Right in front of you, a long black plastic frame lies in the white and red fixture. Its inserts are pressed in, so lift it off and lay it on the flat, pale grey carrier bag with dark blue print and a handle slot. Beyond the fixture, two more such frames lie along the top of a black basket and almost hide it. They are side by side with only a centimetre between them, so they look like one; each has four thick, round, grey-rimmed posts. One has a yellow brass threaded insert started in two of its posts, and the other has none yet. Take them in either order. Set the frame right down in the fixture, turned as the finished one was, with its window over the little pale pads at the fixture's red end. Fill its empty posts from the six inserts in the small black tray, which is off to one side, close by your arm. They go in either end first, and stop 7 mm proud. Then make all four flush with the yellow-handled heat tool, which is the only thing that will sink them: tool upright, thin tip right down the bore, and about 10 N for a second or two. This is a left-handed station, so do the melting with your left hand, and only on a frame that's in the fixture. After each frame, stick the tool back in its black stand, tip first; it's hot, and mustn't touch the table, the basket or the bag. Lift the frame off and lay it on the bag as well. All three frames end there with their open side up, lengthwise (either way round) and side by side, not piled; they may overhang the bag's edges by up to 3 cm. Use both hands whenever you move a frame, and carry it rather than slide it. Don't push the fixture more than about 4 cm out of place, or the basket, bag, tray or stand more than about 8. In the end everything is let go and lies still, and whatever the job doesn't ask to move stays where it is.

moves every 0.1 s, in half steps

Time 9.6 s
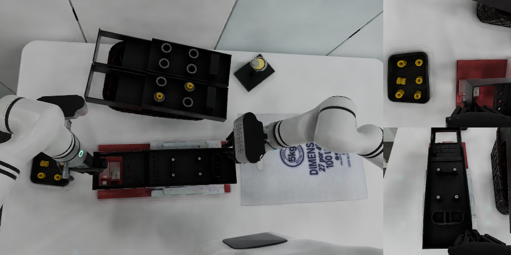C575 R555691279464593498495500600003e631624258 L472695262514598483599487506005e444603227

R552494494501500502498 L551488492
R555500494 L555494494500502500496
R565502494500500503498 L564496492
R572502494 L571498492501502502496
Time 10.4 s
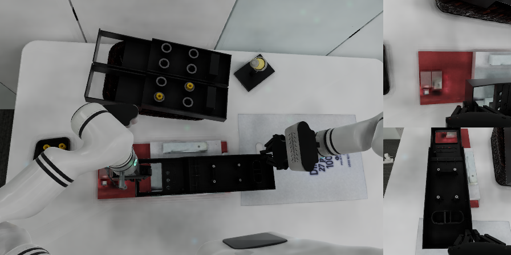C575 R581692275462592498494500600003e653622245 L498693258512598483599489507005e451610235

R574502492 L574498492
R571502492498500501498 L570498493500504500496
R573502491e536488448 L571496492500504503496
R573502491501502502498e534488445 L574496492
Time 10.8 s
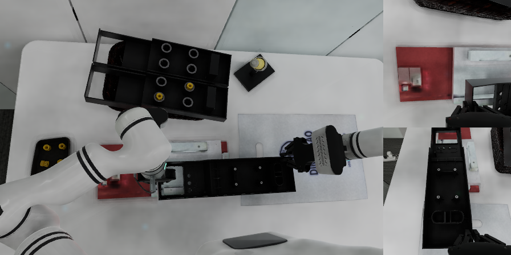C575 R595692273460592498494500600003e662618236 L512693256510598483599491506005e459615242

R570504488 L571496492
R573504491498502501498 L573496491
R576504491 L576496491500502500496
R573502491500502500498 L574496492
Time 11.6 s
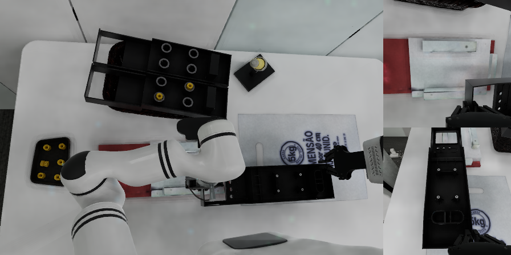C575 R623693270458591498494500600003e671610220 L540691252509598483599492507005e484622254

R576502491e505492479 L576496489
R570504488 L570496488
R570502488498502501498 L570496488498502501496e569484526
R572502489 L572496489e569476529
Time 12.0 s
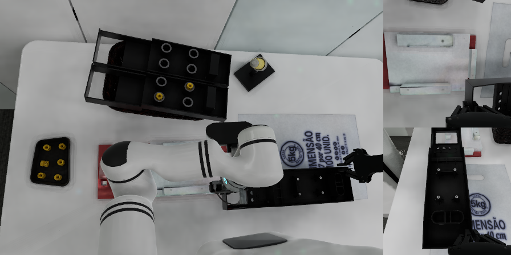C575 R637693267457590497494500600003e672608218 L554691250508598483600494507005e497622258

R566502491 L567496493501502502496
R542502496 L542496493
R535500497501500502498 L535496494
R536500498 L536498495e533470521
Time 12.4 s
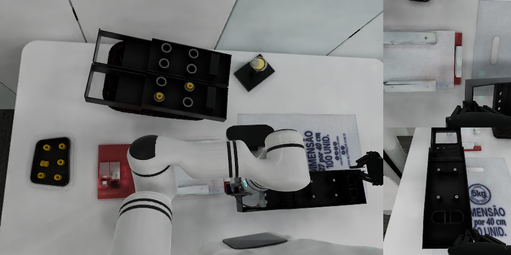C575 R646694266456590497494500600003e673607217 L563690249507598483600494506005e506619261

R536500498 L536498495e531462525
R527500503 L527496500
R522500503 L523498501
R518500501 L518498497498500501495
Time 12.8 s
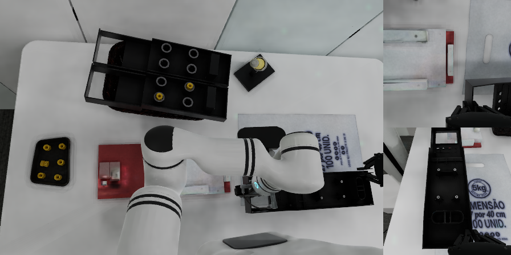C575 R651694265456590497494501600003e673606218 L568690248506598483600495506005e511614264

R517498503 L516498498e517470517
R514498502 L513498498e514464519
R512498506 L512498503
R512500506 L513498500
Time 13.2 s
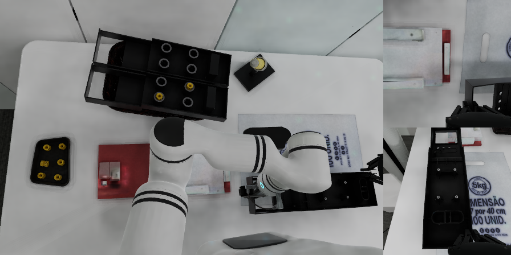C575 R653694265456590497494501600003e674605218 L571690248506598482600495506005e513610266

R512500503 L513500500
R510500503 L509500498e511474512
R505500504 L504500499e507474512
R502498506 L502496503
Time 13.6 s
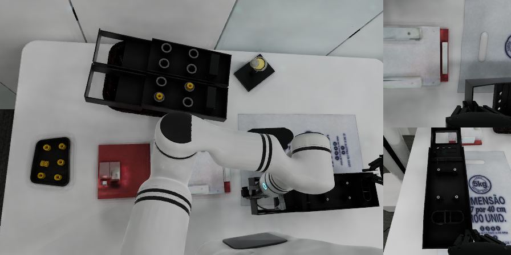C575 R654694264456590497494501600003e674605218 L572690247506598482600495506005e515607267

R502498506 L502498503
R502500506
R502500506
R502500506
R502500503
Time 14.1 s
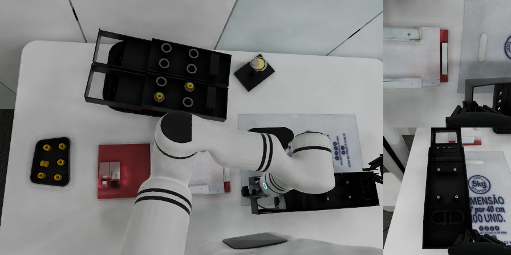C575 R654694265456590497494500600003e673606219 L572690248506598483600495506005e515607267

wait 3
R501522502 L500520500501500502495
R500542500 L500542500
R496554498501500502498 L496552495503500500495
R496548498 L496548495
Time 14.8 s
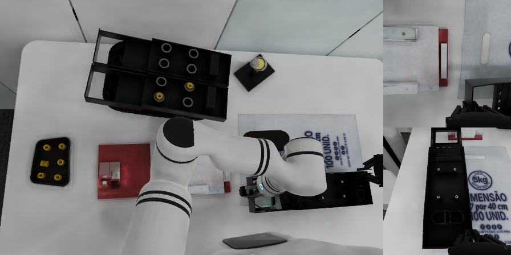C575 R655701265456590499494499600003e672609220 L573697248506599484600495506006e515609266

R495532496 L495532496e506494501
R494526499 L496526498e509486506
R496524501 L495524504
R496524501 L496522501
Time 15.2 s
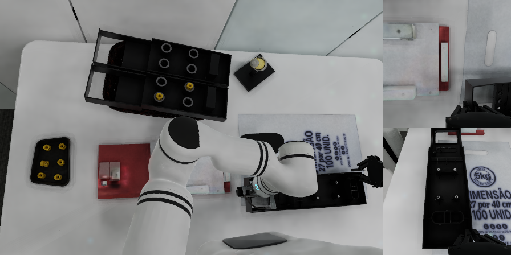C575 R655706265455589499494498600003e670612222 L572703248506599484600495506006e516609266

R496520498500500500498 L496520498501500502495
R496516498 L496516498e510492503
R498512497 L498512497e509486506
R496510498 L497508500
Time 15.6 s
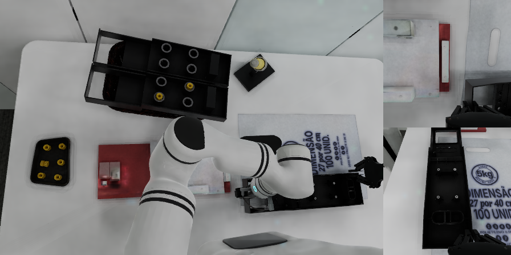C575 R655709265456590499494498600003e669613222 L572705247506599485600495506006e517608266

R497510500 L497510502
R499512498 L497512500
R498512497 L499512498
R496510498 L497510500e510488503
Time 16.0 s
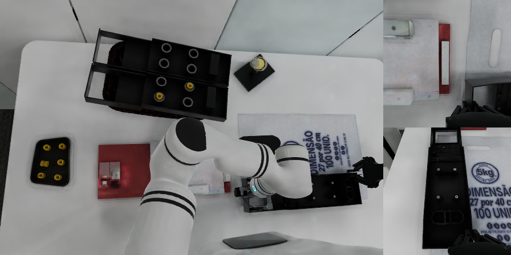C575 R655711265456590499494498600003e669614223 L572707248506599485600495506005e517608266

R497506500 L497506500e509486506
L496500501
L496500501
hold
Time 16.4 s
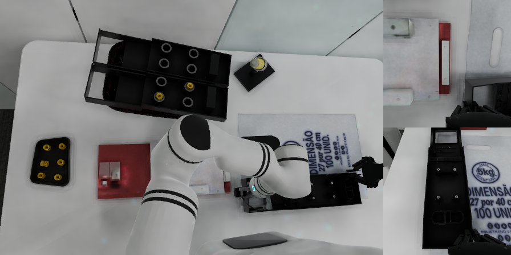C575 R655711265456590499494498600003e668614223 L572708248506599485600495506005e518607267

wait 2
R499500498500502500514 L497500500501502502519
R499500498500502500514 L497500500501502502519
R498500497500500503511 L500500500500500500516
R496498498
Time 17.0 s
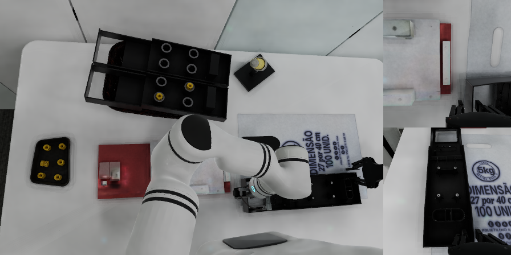C575 R655712265456590499494498600015e668614223 L572708248505599485600496506023e518607267

R493498500
R496498501
hold
R499466498 L500468500
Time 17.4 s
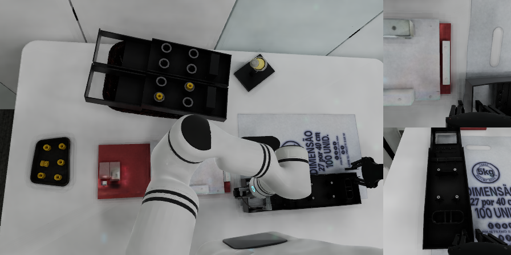C575 R654710265455589499494498600015e669614223 L572706247505599485600495506023e518606267

R500432500 L500436500
R480436507 L480434517501502502500
R458460511500502497500 L459448533504502502500
R442470516 L449454538505500504500
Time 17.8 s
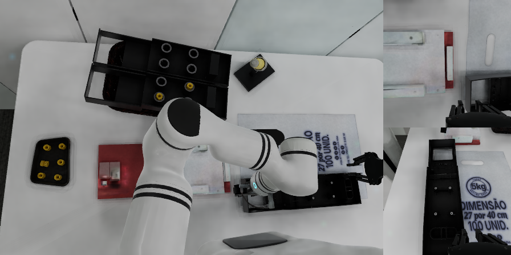C575 R647699267454589500496498600015e671610218 L567695250505599486600496504023e513599271

R467482509 L466470525
R467482512500500500500 L466468525
R452478516 L459458525503500500500
R438470521500502500500 L450452537504500502500
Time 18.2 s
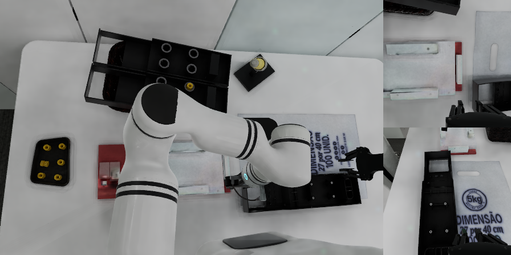C575 R637695270454589500497499600015e671610218 L560687255504599487600496503023e506594274

R462482513 L468470524
R462484516e492512509 L466470525504500502500
R449482518 L458462524
R431474524501500502500 L449456535504502502500
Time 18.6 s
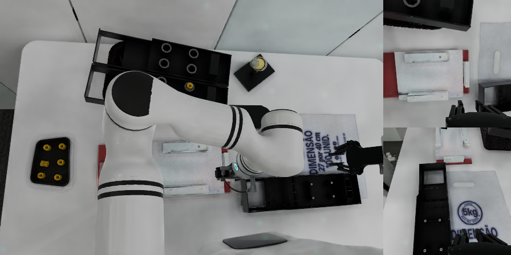C575 R627691274455589501499499600015e670612220 L552680259503599489600497502023e498588275

R458486514 L466472525
R458488514 L465476523
R446486518500502500500 L455472526503500500500
R428480524 L443468537505500504500
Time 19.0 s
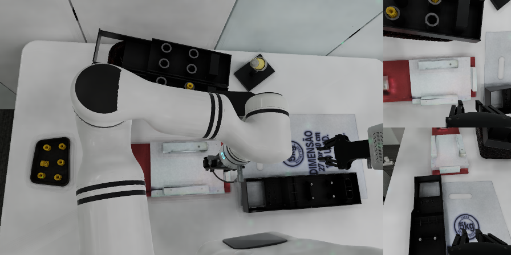C575 R617687277454589501501499600015e669613225 L544674265502600491600498501023e490584274

R456490515 L463480525e469494495
R455492516501500502500 L463484525e467498492
R443492520 L452484526501502502500
R426488525 L442480536504500502500
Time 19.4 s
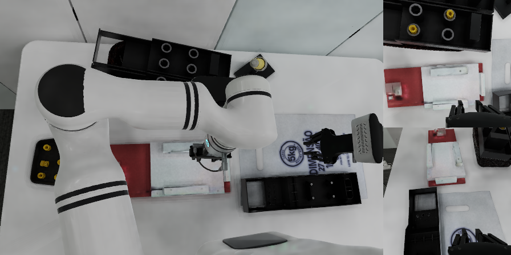C575 R606685280454589501502500600015e666615231 L536671270501600493600499499023e483582273

R453492517 L462488523
R453492517502500499500 L459492525504498502500
R443494520500504500500 L450494530504502502500
R425488523e459524545 L439492538
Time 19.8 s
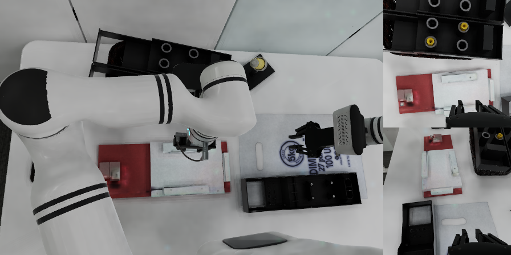C575 R595684284454589502504500600015e661618238 L527669276500600495600500497023e475579270

R452494516e468518531 L459494525
R449492515501500502500 L457500527504498502500e472506486
R443494520 L449504532e467510482
R427490522 L434506539504500505500
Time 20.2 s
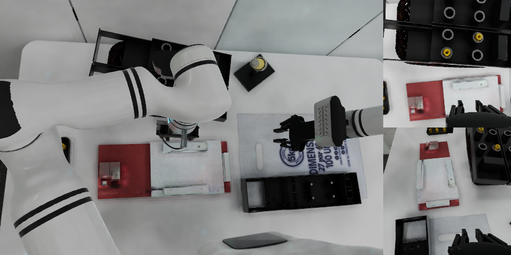C575 R584682287453588503505499600015e655620245 L517669282499600497600501496023e469580267

R452492516 L457502527
R452492516500500500500 L457502527503500500500
R443494520 L447504532503502500500
R425490523501500502500 L433506540504498502500
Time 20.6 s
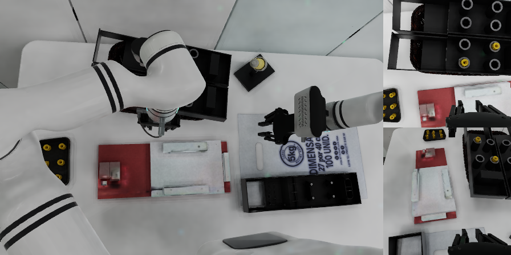C575 R573681291453588503507500600015e647621252 L507670288498600499600502495023e464579263

R451494514 L457502527
R451494514500500500500 L457502527504498502500
R443494520499504498500 L451504534504502502500
R425488523e435502533 L435506540504500502500
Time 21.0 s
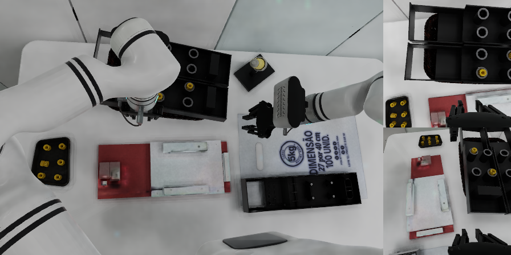C575 R562679295454588504509500600015e639621258 L497671294497600501600503493023e460579260

R449492515e454504519 L457504527e485512486
R448492511501500502500 L459502525504498502500e486512488
R441494518 L449506528504502502500
R427490522501502502500 L436506538
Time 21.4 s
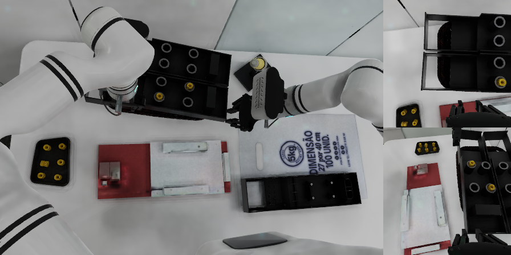C575 R551678298453588505510500599015e630620263 L487672300496600504600505492023e457581258

R451492514 L457504527
R478496504 L462504526503500500500
L451504534504502502500
L440504537504500502500
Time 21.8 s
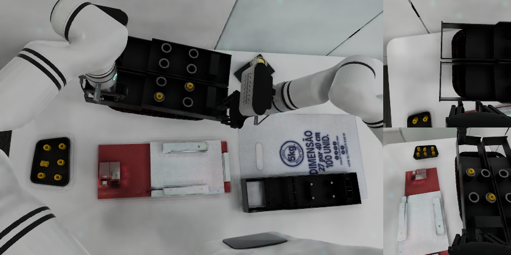C575 R546677299453588505510500599015e625619265 L477673307494600506599506491023e456581257

L461502524
L469504518503500500500
L471502521
L470502520
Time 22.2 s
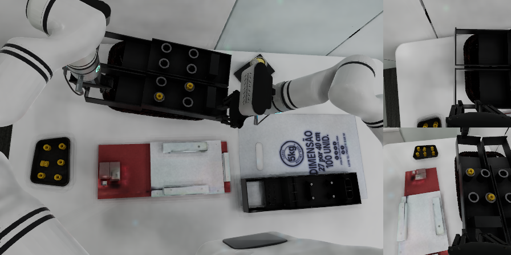C575 R546677299453588505510500599015e625619265 L470674311494600507599507490023e456582256

L479502515503500500500
Re506492505 L488502514e499512498
Re506490505 L486502511
R502498503 L486504505
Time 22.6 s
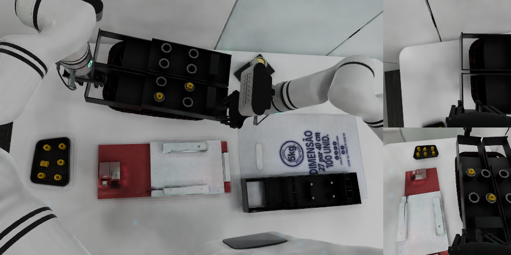C575 R546677299453588505510500599015e626618265 L466674314493599509599507490023e456583257

L491502504
L494500505
L495500506
L493500508
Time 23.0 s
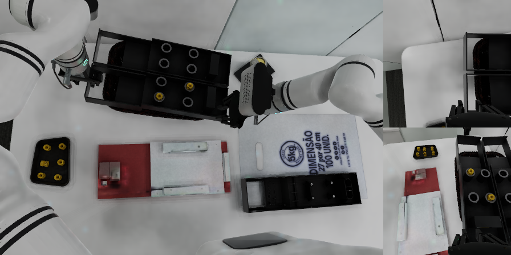C575 R546677299453588505510500599015e626618265 L464675314493599508599508490023e457584257

L496500505502500499500
L501498504
hold
hold
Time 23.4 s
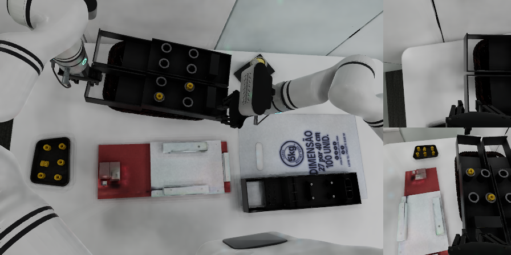C575 R546677299453588505510500599015e626618266 L464675315494599509599507490023e458584258

hold
R499510496488500504500 L501510512492500503500
R500520493479500505500 L501518519485500506500
R499516496484502505500 L515518516485504504500
R494512495492500503500 L516518508493504500500
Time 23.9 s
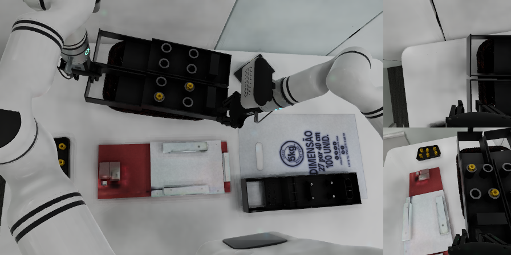C575 R547681299451587497510510599015e625618266 L464677318491600502599509489023e466586264

R495514496 L508518501
R496516498 L502518499
R498516497 L499514498
R499514498 L498514497
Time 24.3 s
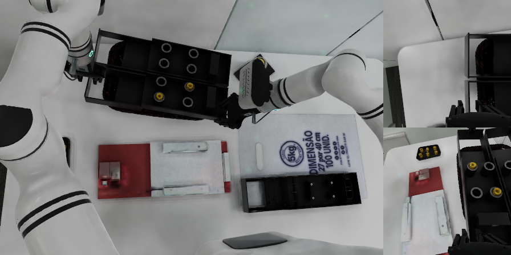C575 R546683299450587496510510599015e624619265 L465680318491600501599509489023e468588265

R499512498 L496512498
R500512497 L499512498
R499512496 L499512498
R500510497 L499510498
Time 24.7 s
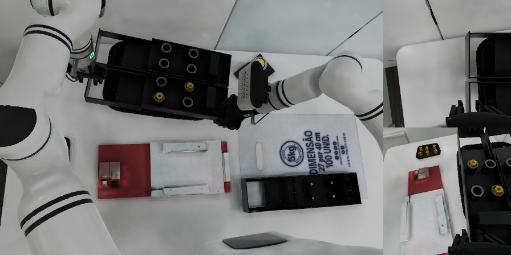C575 R546685299450587496510510599015e624619265 L465682318491600501599509489023e468589266

R499506498500500500484 L498506497498500501477
R499504498500500500484 L499504498500500500477
R498502497500500500493e505494504 L499502498500500500487
Re505494504
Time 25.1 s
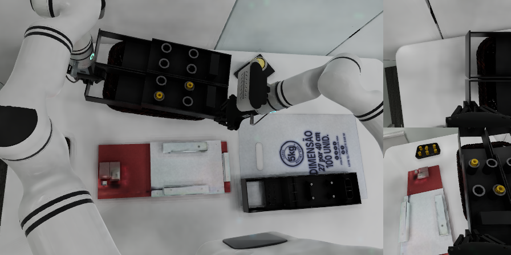C575 R546686299450587496511510599003e625619265 L465683318491600501599509489003e469589265

hold
hold
hold
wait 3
R502476499 L499476498
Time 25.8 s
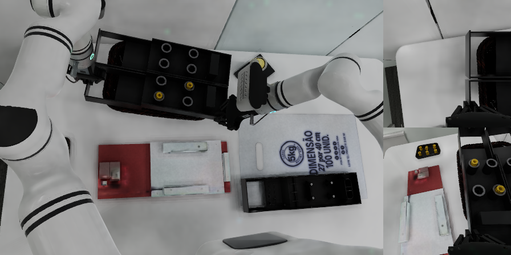C575 R546685298450587496511511599003e625619265 L464682317491600501599509489003e467589265

R500450497 L499452496
R505452486503496498498 L499456476504496499498
R507466470505492496498 L500474453505494496498
R507484455505490496498 L497494432505492494498
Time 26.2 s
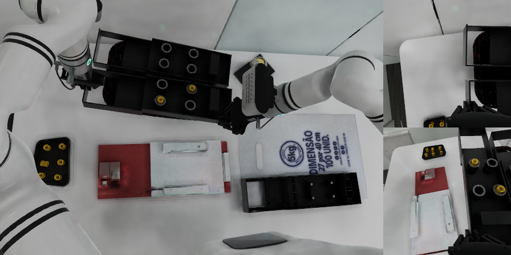C575 R547678293452588495508509599003e627617266 L465676310492600502599508492003e459584258

R507492455508492497498 L499502431506490495498
R506496461505494496498 L498506440506492495498
R505494464505492496498 L499506441505492494498e455506439
R506494458505492496498 L500508436505492494498e458506434
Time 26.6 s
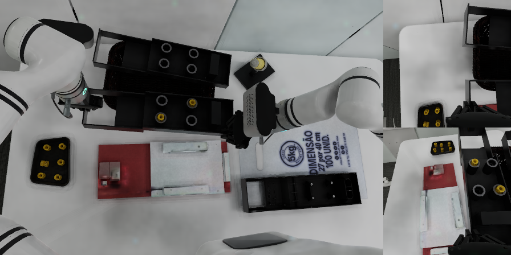C575 R549677284455589496503506600003e629619264 L466677297496600505600505497003e448583246

R506496458505492496498 L501510437504492495498
R506498461505492496498 L500510440505492496498
R505500459508492497498 L501510437505492496498
R503500460505494496498e499516486 L500512443505494496498
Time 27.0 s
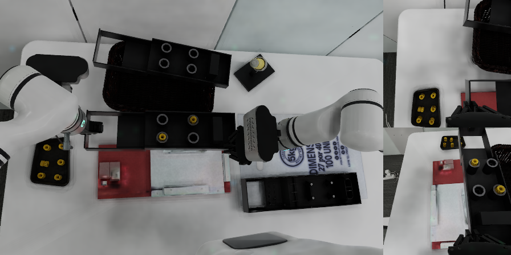C575 R550677275458591497498502600003e631620262 L467679284498600508600501502003e442583234

R501514462503494498498e499524478 L498522447503494498498
R503528458 L500534446503496498498
R503526460502496499498 L500534453
R502536466 L500542463502498499498e495530464
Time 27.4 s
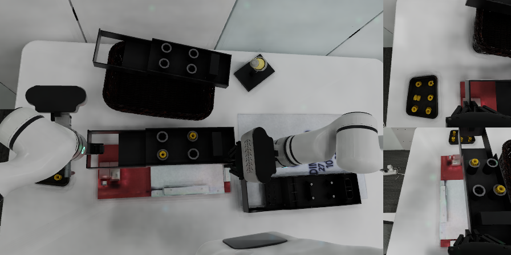C575 R551682268460592497495501600003e631625258 L467685274500600509600500505003e439584225

R501548467 L501550467e498540467
R504550465 L501554462
R502530479 L502532479
R501524484 L499526486
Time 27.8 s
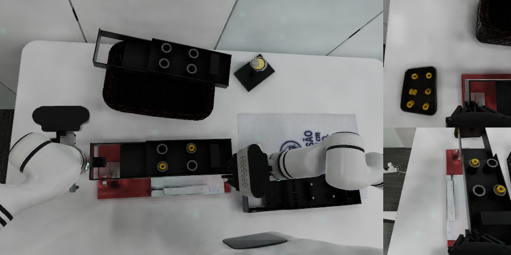C575 R552690262460592497495501600003e633629252 L468694268500600509600499505003e439590220

R500526487 L499528488
R503526483e512502489 L500528483
R500520487e511500494 L500522490
R501516492 L500518493
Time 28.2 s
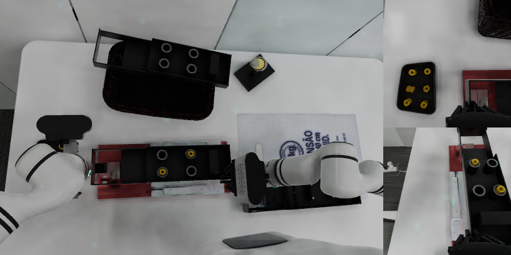C575 R552695259460592497495501600003e635630249 L468699265500600509600500505003e440593218

R501514494 L499514496
R499510496 L499512496
R500508497 L499510496
R499508496 L498510497
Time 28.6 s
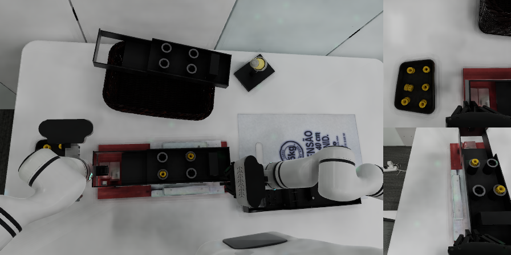C575 R552698258460592497495501600003e635631248 L468701263500600510600499505003e440595217

R499510496 L498510497
R499508496e507496502 L498510497
R499506498e506494508 L499506498
hold
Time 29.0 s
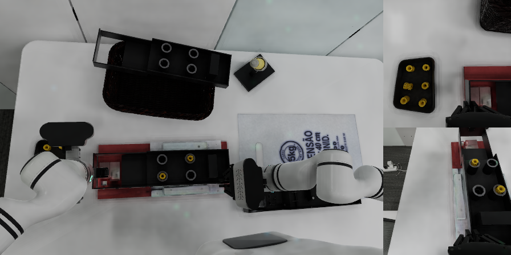C575 R552699257460591497495501600003e636630248 L468702262500600509600500505003e440596216

hold
hold
hold
R498502501 L497502500
R498504501 L496504498500498500498
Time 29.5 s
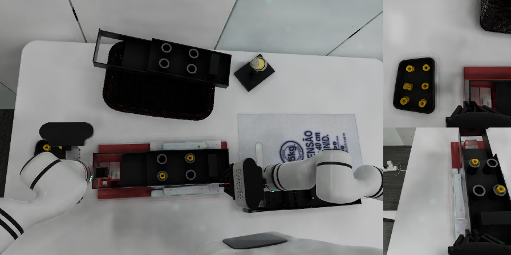C575 R552699257460592497495501600003e636630248 L468703263500600510600499505003e440596216

R498506501500498503498 L496506498
R497506500 L496506498
R499508498 L496508498
R499510498 L497510500
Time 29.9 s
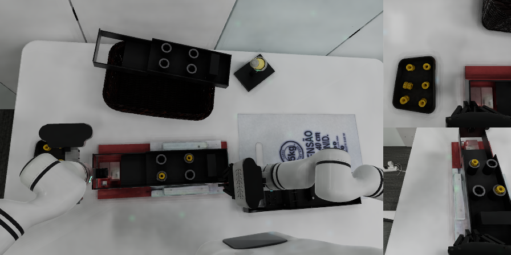C575 R552701257459591497494501600003e636630248 L468704262500600510600499506003e440597216

R500512500 L497510500
R500508500 L497506500
R499508498e499496508 L497508500
R497510500e499496508 L496510501
